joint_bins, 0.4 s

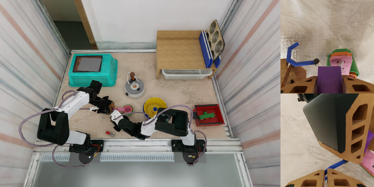R joints 80 114 45 43 25 9, 160 152 51, 56 73 -40, 80 -60 3, 0. L joints -15 80 45 -49 34 -101, 206 155 71, -5 -56 -83, 100 -9 0, 21. Camera -168 -28 960, 48 1 -88, 0 -100 -1

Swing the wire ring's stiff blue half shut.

128 129 130 128 128 128 0 130 130 130 127 128 130 0
